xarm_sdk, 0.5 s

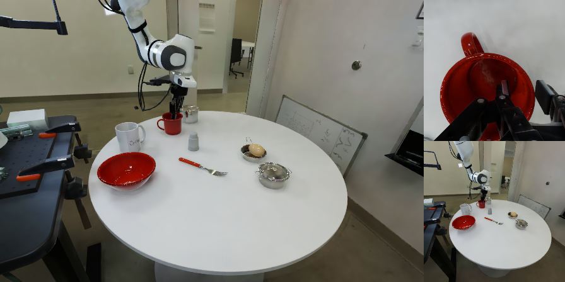R 566 262 57, -16 4 -99, 59 81 -7, 36. Camera 327 -602 440, 39 78 -49, 90 -42 5
arm.set_servo_cartesian([565.6, 261.8, 57.5, -176.0, -8.8, 143.2])
arm.set_gripper_position(346)

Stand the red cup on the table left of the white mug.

arm.set_servo_cartesian([564.5, 263.5, 63.0, -176.2, -9.1, 143.4])
arm.set_gripper_position(341)
